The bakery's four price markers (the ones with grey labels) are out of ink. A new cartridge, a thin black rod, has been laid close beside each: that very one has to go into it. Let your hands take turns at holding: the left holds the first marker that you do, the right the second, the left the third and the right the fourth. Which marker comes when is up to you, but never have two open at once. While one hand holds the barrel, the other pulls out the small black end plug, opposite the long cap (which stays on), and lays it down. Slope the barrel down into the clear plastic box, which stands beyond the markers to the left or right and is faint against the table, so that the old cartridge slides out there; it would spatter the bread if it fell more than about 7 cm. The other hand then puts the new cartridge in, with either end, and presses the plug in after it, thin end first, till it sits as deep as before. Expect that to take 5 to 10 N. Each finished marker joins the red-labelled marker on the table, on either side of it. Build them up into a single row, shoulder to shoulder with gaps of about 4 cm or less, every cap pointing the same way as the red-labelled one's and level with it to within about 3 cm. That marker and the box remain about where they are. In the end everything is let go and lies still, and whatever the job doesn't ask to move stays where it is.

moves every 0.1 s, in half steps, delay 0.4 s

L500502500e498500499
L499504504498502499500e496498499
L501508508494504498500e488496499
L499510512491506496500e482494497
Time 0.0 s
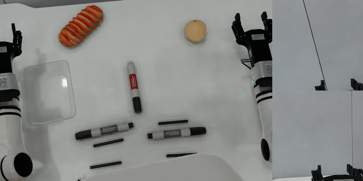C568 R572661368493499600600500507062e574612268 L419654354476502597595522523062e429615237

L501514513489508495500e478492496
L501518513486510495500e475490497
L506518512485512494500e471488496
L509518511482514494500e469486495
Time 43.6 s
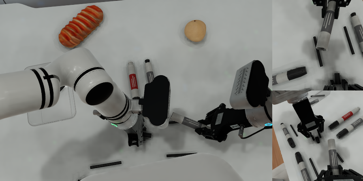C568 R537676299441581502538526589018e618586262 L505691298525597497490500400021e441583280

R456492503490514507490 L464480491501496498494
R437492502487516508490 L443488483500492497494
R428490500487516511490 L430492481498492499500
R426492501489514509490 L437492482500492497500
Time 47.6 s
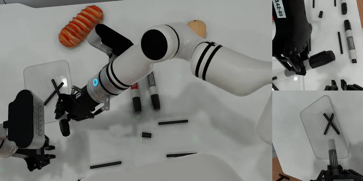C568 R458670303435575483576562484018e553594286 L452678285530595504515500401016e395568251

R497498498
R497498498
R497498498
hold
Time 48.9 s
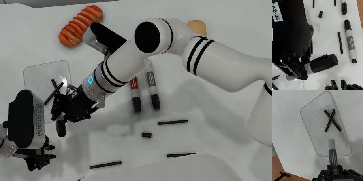C568 R456668301436574481577562482018e551592287 L452678285530595504515500401016e395568251

R531496498518494503490e551494507
R531496498518494503490e550492506
R549498503519486501490
R569508503521478498490
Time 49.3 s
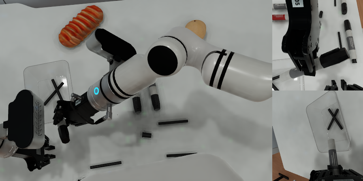C568 R459666299433574488575566491018e562595287 L452678285530595504515500401016e395568251

R561514504515486496490
R560512502515486496490
R569512500518480496490
R561512504514486495490
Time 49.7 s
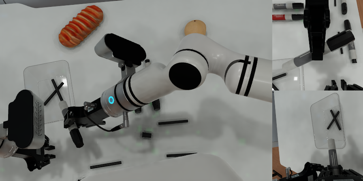C568 R466665297433574491573568508018e571595288 L452678285530595504515500401016e395568251

R562512503514484495490
R570514499520478497490
R560514502512486497490
R559512500512486497490 L529504508
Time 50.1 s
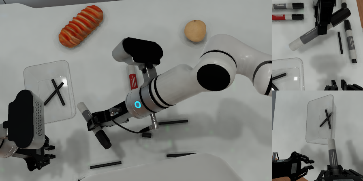C568 R478667297436576492572564525019e581593287 L452678285530595504515500401016e395568251

R566510498518480496490 L558506519
R560514499514486495490 L559504520500504500500
R556512501512488497490 L555504520
R557510499515484496490 L559506520500504503500
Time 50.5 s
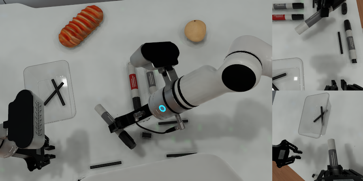C568 R490669297438578492569559543019e589592285 L453679285530595504515500401016e396568252

R563512498515484496490 L570506523
R540508499510490497490 L543504516
R541510498508492496490 L543504516
R548508498512484497490 L554508521500502503500
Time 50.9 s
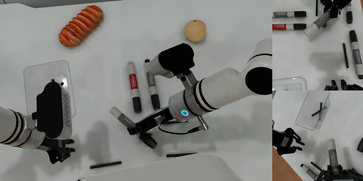C568 R500670296441580493563552558018e597590282 L465680289529596504515499401016e402572260

R563514498514484495490 L571506524
R543510499508492499490e526498477 L543502516
R541508498508490499490e525500476 L543502516
R550508496512486497490 L555506523500502503500
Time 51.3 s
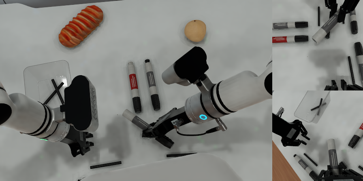C568 R509671296442582494557545569018e603588279 L476681293529596503513500401016e409576267

R561512494514486495490 L571504524
R541508498510490497490 L544502517
R541510498508490496490 L543504516499500502500
R548512498512484497490 L556506521
